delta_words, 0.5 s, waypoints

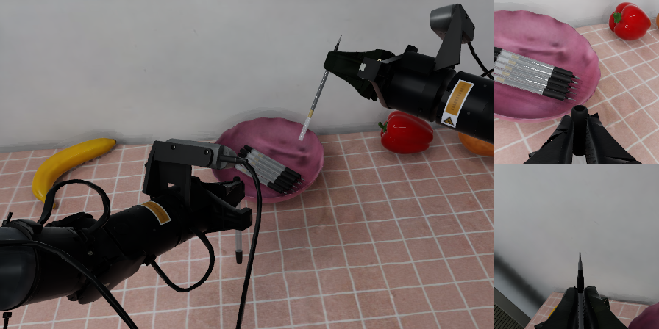R 92 276 438, -74 5 67, 56 60 57, 4. L -46 410 359, 55 44 71, 83 -26 -49, 8. Camera 557, -5 71 70, 100 7 0

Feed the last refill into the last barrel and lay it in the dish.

R left 16 up 18 away 3 tipaway 1 ccw 4 tipleft 5 close 4 L right 37 up 32 away 14 tipaway 14 cw 10 tipright 2 close 8
